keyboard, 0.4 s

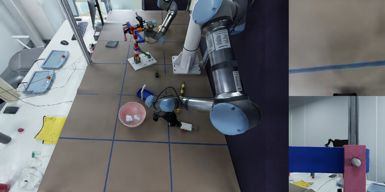R -191 735 1257, -89 -1 -45, -45 -1 89, 17. L 231 994 447, 67 71 -21, 24 7 97, 24. Camera 1016, -1 82 58, 100 2 0

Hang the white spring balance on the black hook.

L> r22 x24
